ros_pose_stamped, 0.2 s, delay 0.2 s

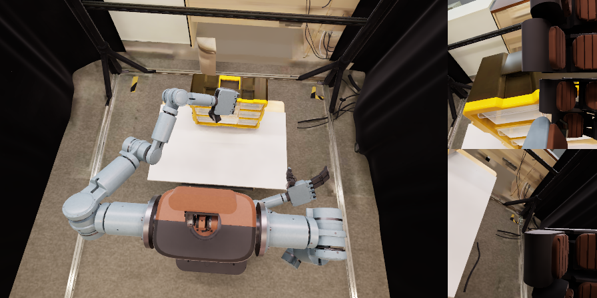R 280 -418 234, 78 1 -63, -1 100 0, 145, tips -79 -43 124, -125 -204 91, -101 -217 86, -14 -82 62, 5 -92 53. L 552 7 364, 57 58 -58, 54 -80 -27, 0, tips -65 89 89, -67 102 100, -38 91 81, -12 82 60, 8 92 53. Camera -25 -41 1327, 34 1 -94, 7 -100 2
right_pose: {position: {x: 0.2804, y: -0.4183, z: 0.2342}, orientation: {x: -0.007, y: 0.903, z: 0.002, w: 0.430}}
right_gripper: {position: 0.1447}
right_thumb: {thumb_x: -0.0789, thumb_y: -0.0429, thumb_z: 0.1236}
right_index: {index_x: -0.1254, index_y: -0.2037, index_z: 0.0914}
right_middle: {middle_x: -0.1006, middle_y: -0.2173, middle_z: 0.0860}
right_ring: {ring_x: -0.0142, ring_y: -0.0817, ring_z: 0.0616}
right_little: {little_x: 0.0054, little_y: -0.0918, little_z: 0.0525}
left_pose: {position: {x: 0.5517, y: 0.0074, z: 0.3638}, orientation: {x: -0.867, y: -0.201, z: -0.384, w: 0.246}}
left_gripper: {position: 0.0000}
left_thumb: {thumb_x: -0.0647, thumb_y: 0.0891, thumb_z: 0.0888}
left_index: {index_x: -0.0670, index_y: 0.1016, index_z: 0.1004}
left_middle: {middle_x: -0.0384, middle_y: 0.0912, middle_z: 0.0813}
left_ring: {ring_x: -0.0120, ring_y: 0.0820, ring_z: 0.0603}
left_little: {little_x: 0.0083, little_y: 0.0917, little_z: 0.0527}

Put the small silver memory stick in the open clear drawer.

right_pose: {position: {x: 0.2804, y: -0.4184, z: 0.2343}, orientation: {x: -0.007, y: 0.903, z: 0.002, w: 0.430}}
right_thumb: {thumb_x: -0.0786, thumb_y: -0.0428, thumb_z: 0.1236}
right_little: {little_x: 0.0055, little_y: -0.0919, little_z: 0.0528}
left_pose: {position: {x: 0.5576, y: 0.0018, z: 0.3653}, orientation: {x: -0.862, y: -0.218, z: -0.382, w: 0.253}}
left_thumb: {thumb_x: -0.0648, thumb_y: 0.0888, thumb_z: 0.0894}
left_index: {index_x: -0.0673, index_y: 0.1022, index_z: 0.1008}
left_middle: {middle_x: -0.0383, middle_y: 0.0908, middle_z: 0.0808}
left_ring: {ring_x: -0.0121, ring_y: 0.0823, ring_z: 0.0610}
left_little: {little_x: 0.0083, little_y: 0.0917, little_z: 0.0528}
